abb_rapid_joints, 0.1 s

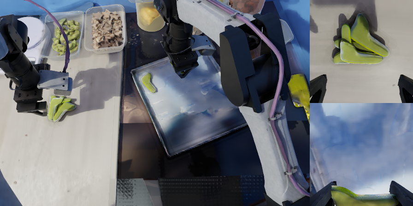R joints 17 141 121 -71 -1 96, 449 -112 36, -3 1 -100, -98 -19 2, 59. L joints 3 120 93 -65 0 95, 389 271 68, -3 0 -100, -100 4 3, 81. Camera -3 -3 688, 47 -3 -88, -15 -99 -5
T_ROB_R: MoveAbsJ [16.8,140.7,120.7,-71.3,-1.0,96.0], vmax, fine, tool0;
T_ROB_R: g_MoveTo 58.9;
T_ROB_L: MoveAbsJ [3.1,119.7,92.6,-64.7,0.0,95.3], vmax, fine, tool0;
T_ROB_L: g_MoveTo 81.0;

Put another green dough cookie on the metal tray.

T_ROB_R: MoveAbsJ [16.8,141.2,123.0,-72.3,0.0,103.4], vmax, fine, tool0;
T_ROB_R: g_MoveTo 48.8;
T_ROB_L: MoveAbsJ [3.9,119.1,91.4,-63.1,-0.1,101.3], vmax, fine, tool0;
T_ROB_L: g_MoveTo 82.2;
